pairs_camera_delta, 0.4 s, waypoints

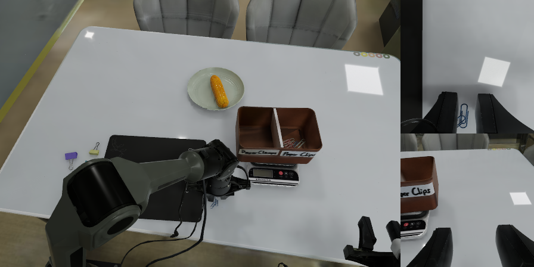R 352 184 540, 16 -63 76, 99 12 -11, 36. L 46 166 744, 3 52 85, 100 0 -4, 13. Camera 733, 0 -53 -85

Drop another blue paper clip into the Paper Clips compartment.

R: position x=+0 y=+0 z=+0 rotation rx=+0.1 ry=+0.5 rz=+0.3 grip=-1 | L: position x=+0 y=+4 z=+0 rotation rx=-0.3 ry=+0.0 rz=+0.6 grip=-11
